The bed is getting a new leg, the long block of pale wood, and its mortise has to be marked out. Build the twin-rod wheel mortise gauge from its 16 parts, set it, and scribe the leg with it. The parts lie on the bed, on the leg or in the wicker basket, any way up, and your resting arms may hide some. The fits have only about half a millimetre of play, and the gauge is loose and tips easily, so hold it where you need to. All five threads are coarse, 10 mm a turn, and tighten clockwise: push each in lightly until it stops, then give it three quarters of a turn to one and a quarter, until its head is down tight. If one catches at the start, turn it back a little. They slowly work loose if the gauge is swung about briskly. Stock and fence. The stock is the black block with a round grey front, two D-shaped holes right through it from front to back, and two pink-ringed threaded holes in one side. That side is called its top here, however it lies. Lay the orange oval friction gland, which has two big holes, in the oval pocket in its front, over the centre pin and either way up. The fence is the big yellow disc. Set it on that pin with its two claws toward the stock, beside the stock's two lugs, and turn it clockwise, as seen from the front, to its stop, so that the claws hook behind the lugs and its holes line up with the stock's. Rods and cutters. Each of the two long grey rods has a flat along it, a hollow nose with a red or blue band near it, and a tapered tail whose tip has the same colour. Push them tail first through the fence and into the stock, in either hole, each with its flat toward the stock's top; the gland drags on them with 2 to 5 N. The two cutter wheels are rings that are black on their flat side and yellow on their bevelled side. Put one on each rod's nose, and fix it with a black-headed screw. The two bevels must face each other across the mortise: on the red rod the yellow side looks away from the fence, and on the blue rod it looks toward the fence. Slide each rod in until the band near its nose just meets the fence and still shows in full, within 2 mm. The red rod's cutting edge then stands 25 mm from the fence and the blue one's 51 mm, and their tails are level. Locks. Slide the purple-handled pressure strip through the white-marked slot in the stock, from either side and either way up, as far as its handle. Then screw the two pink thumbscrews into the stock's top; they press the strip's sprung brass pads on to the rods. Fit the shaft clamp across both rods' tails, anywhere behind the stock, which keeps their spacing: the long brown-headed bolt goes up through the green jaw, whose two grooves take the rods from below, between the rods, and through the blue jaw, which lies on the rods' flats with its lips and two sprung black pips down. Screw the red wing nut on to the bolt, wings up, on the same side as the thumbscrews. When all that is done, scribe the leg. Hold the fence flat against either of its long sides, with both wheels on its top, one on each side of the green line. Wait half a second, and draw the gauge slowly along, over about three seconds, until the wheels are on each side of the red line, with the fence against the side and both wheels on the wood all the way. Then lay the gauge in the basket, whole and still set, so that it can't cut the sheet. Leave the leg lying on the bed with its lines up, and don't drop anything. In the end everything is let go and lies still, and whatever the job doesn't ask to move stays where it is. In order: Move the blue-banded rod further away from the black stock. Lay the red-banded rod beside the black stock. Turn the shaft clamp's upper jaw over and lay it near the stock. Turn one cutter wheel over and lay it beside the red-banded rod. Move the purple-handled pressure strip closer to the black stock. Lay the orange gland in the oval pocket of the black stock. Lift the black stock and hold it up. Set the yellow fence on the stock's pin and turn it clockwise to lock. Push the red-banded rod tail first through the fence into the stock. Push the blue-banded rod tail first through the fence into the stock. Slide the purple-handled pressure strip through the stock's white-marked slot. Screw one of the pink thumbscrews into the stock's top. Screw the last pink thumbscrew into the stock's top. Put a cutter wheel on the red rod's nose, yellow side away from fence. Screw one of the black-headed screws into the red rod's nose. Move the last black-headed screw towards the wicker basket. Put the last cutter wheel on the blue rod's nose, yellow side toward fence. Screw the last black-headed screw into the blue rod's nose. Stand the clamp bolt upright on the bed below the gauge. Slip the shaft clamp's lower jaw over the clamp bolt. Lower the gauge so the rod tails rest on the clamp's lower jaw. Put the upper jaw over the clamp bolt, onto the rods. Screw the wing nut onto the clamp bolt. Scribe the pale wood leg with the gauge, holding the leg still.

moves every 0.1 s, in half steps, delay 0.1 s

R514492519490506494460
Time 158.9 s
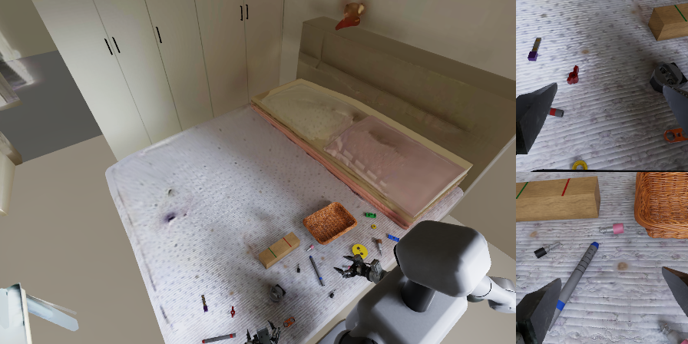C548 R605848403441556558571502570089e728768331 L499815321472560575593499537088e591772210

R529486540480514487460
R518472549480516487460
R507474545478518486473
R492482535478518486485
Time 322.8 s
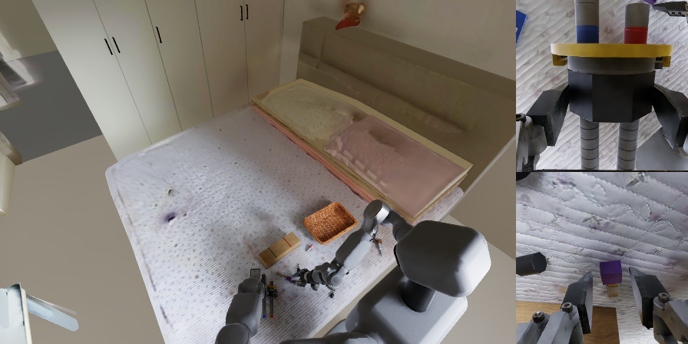C548 R545875391447581526457501410035e642760419 L511838358523593528597478495064e482706271

R493514503
R495512504
R496506502500500500465
R500502500498500499465
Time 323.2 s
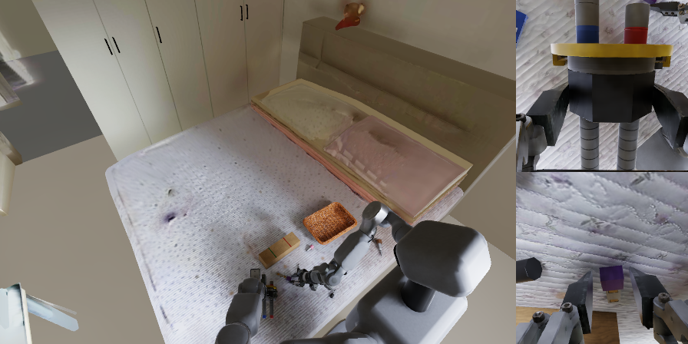C548 R544877392447581526457501410029e640761418 L511838358523593528597478495064e482706271

R500500500498500499476
R500500500500500500481
R502500501500500500481
R502500501500500500481
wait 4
R500484500 L523498519
R500468500 L548498537
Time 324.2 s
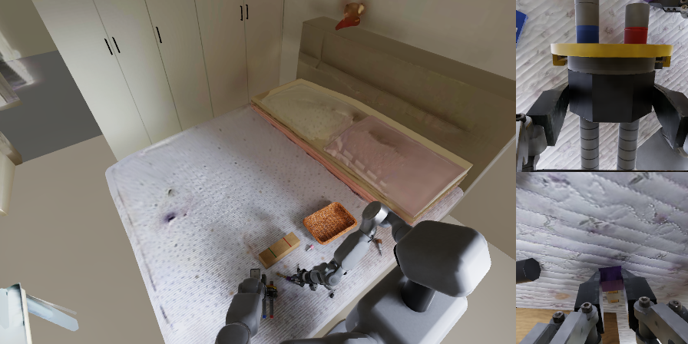C548 R544877392447581525457500410019e640761419 L512838358522593528597478496064e482706272

R497468501 L547498534503502499490
R497462498 L547500530
R502454494 L554502534e502494560
R500460493 L552498530e506488558
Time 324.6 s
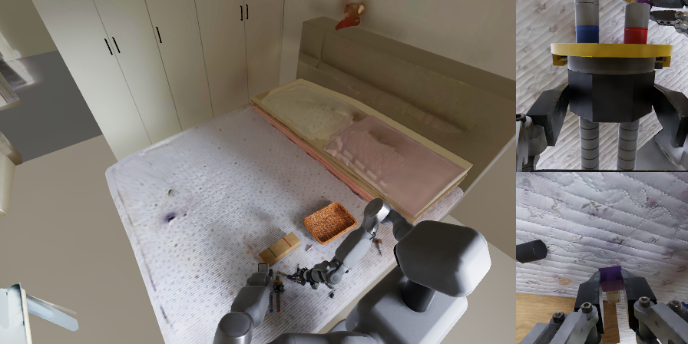C548 R545871391448581526457501410019e642758420 L521838365522593529597478497064e482706280

R507454481502492497490 L521500511
R518446469504484490490
R515440465504482493490
R517442466504482493490 Le505486515
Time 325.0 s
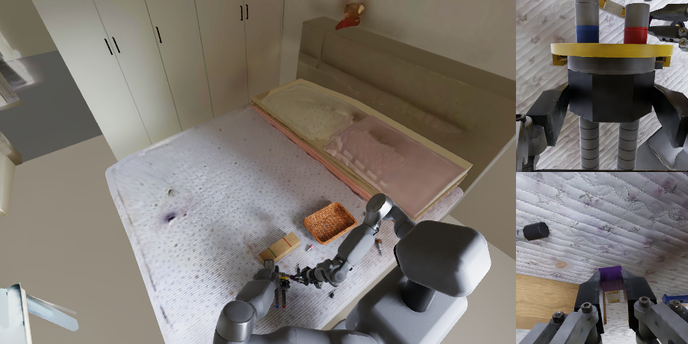C548 R547862387449583523463504407019e643752423 L526837368523593529597477495064e483705287

R524442463503482492490 Le505482518
R523438460504484493490e508472510
R513460475503490495490e507486504
R510460469500488496490
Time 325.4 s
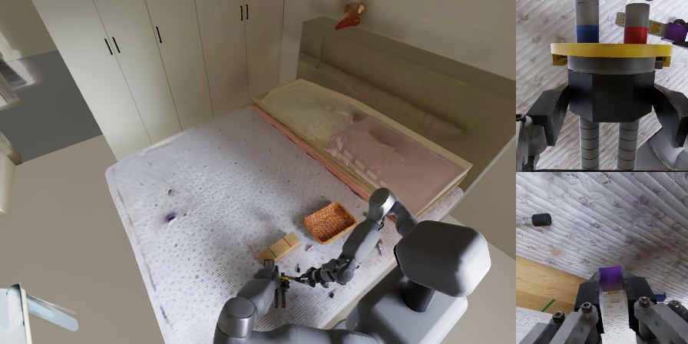C548 R553851380452585520474508404019e643745425 L526838368523593529597478495064e483703288

R518448469504486493490
R519440462504484493490 Le506484516
R509458470502488497490 Le506484516
R506462475502488497490
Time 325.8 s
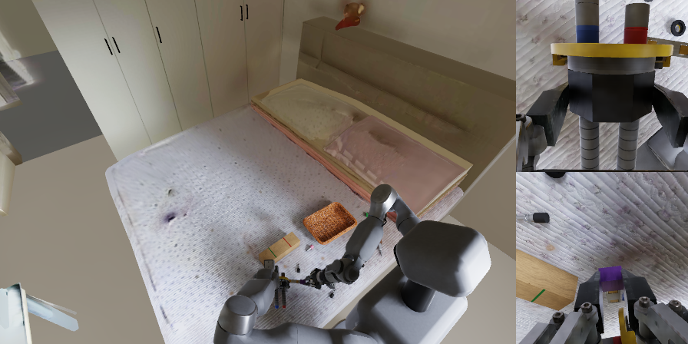C548 R557843374455588518484511402019e643740426 L526838368523593529597477495064e484702289

R508464477503488495490
R502462478502488497490
R503470481501490498490
R500476486503492499490
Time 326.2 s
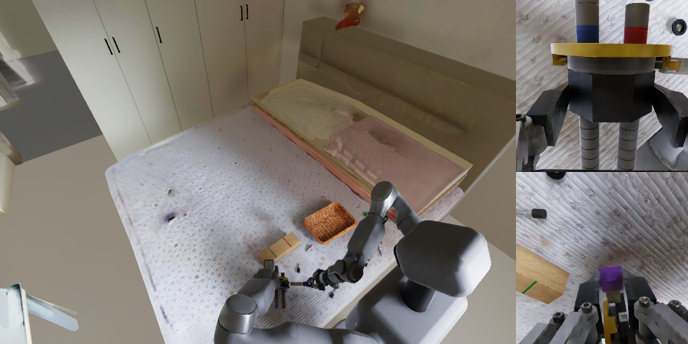C548 R559837369457589515492513401019e641736426 L525838368523593529597478495064e484701290

R501482487501494498490 Le504488512
R492488490 Le504488512
R486492496
R485494498
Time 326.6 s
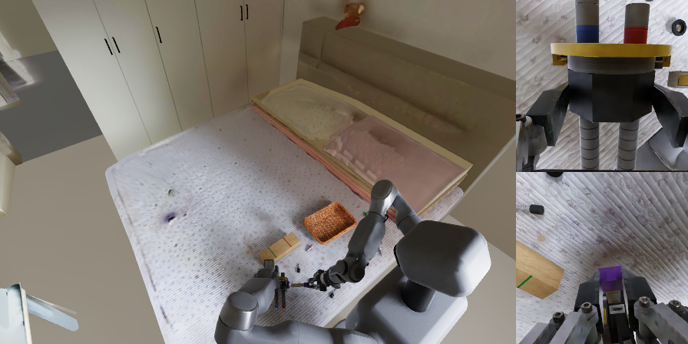C548 R559834367458589514495513401019e640735426 L525838368523593529597478495064e484700291

R484496499
R484496499e490510496
R487496499
R492498497
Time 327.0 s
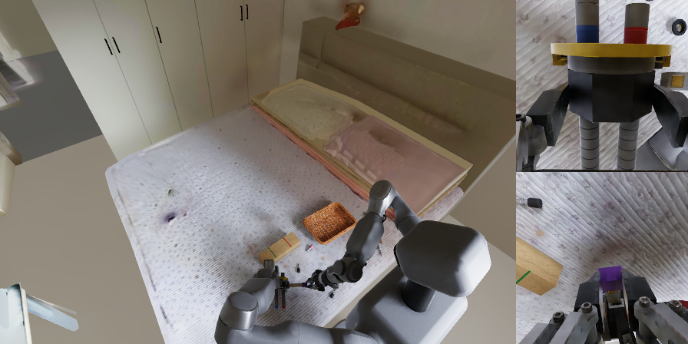C548 R557833367457589515495514401019e638735426 L525838368523593529597478495064e484700291

R495500497
hold
hold
hold
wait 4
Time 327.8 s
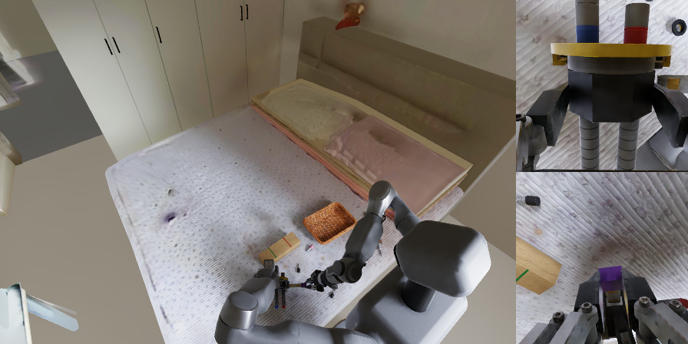C548 R556833367457589514495514401019e638736426 L525838368523593529597478495064e484700291

R499502502
R498506503500498500490
R495508504501496503490
R496508507
R501508506
R498504503
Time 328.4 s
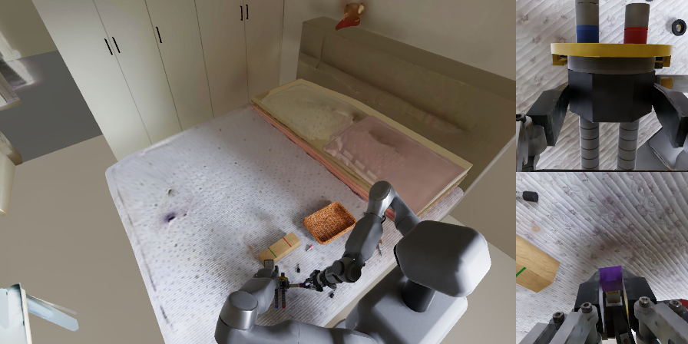C548 R555834367456589514497514401019e638736426 L525838368523593529597478495064e484700291

hold
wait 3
R498502499
R497502501
R496502500
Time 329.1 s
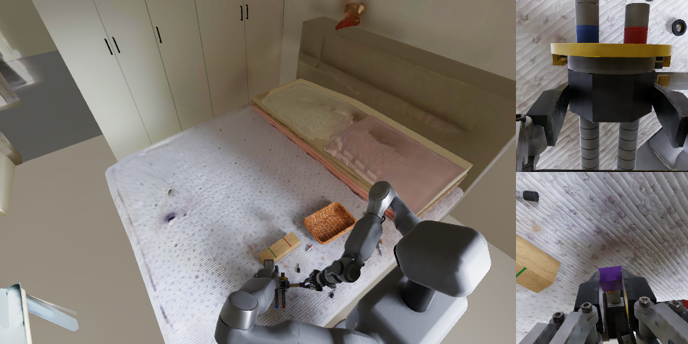C548 R554835367456589514497514401019e638736426 L525838368523593529597478495064e484700291

R494500501
R494500501
R493500500
R493500500
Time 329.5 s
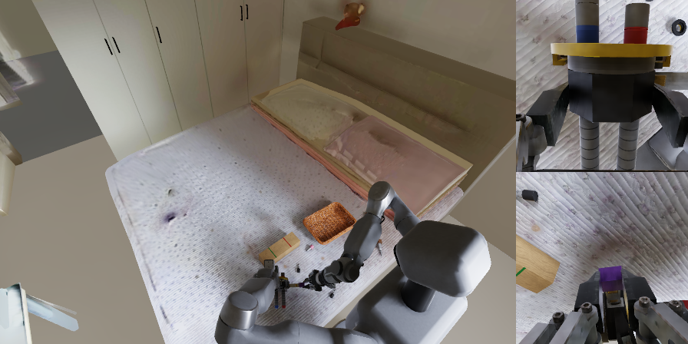C548 R554835368456589514497514401019e637736426 L525838368523593529597478495064e484700291

R493500500
R489502502
R486502503
R489502502
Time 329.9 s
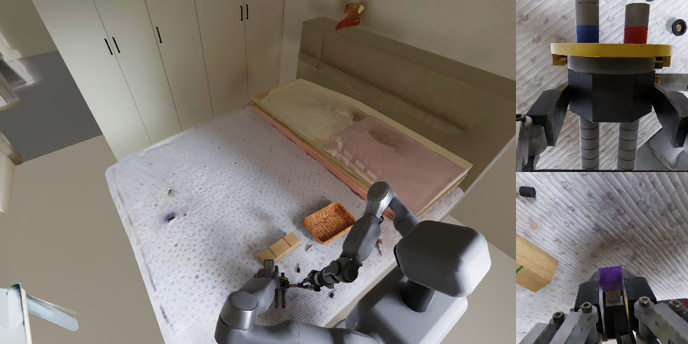C548 R552835367456589514497514401019e636736426 L525838368523593529597478495064e484700291

R487502501
R485504502
R486502503
R489502502
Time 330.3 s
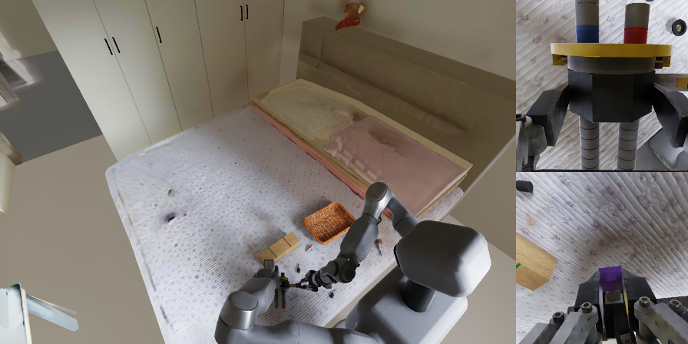C548 R550836367456589514497514401019e634737425 L525838368523593529597478495064e484700291

R486502503
R486502503
R486502503
R486502503
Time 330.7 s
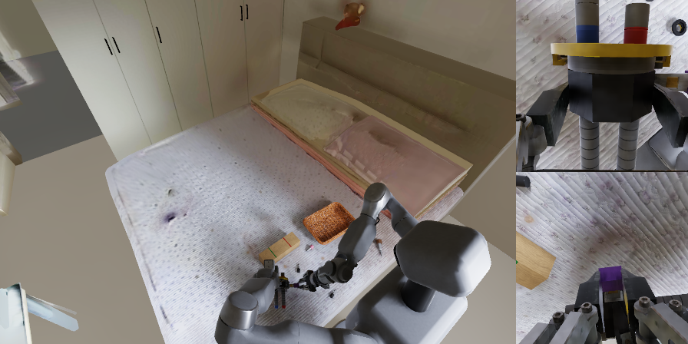C548 R547837368456589514497514401019e633737425 L525838368523593529597478495064e484700291

R487502501
R486502503
R486502503
R487502501
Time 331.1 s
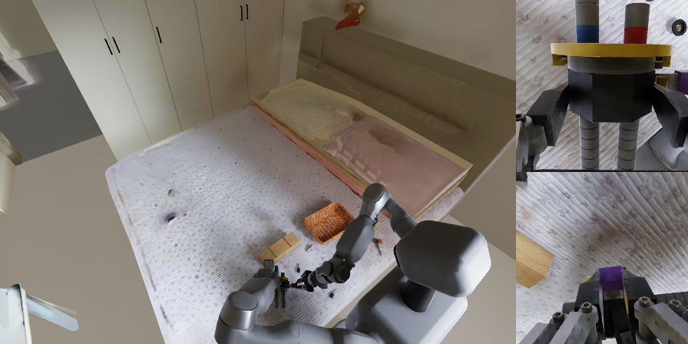C548 R545837368456589514497514401019e631737424 L525838368523593529597478495064e484700291

R486502503
R486502503
R486502503
R486502503
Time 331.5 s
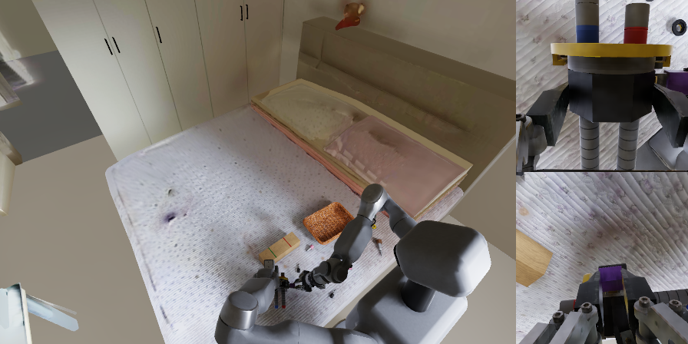C548 R543838368456589514497514401019e629738424 L525838368523593529597478495064e484700291

R486502503
R489502502
R486502503
R485502502
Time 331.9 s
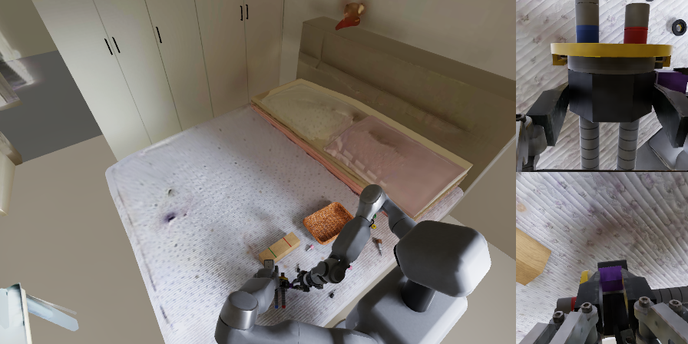C548 R540838368456589514497514401019e628738423 L525838368523593529597478495064e484700291

R486502503
R493500503
hold
hold
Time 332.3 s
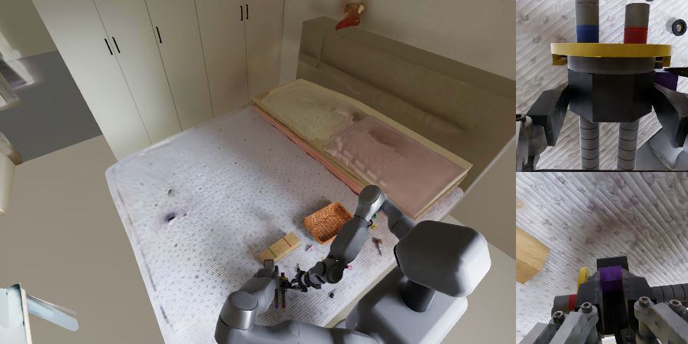C548 R539839368456589514497514401019e626738423 L525838368523593529597478495064e484700291

hold
R499500502500500500514
R499500502500500500512
R499500502500500500510
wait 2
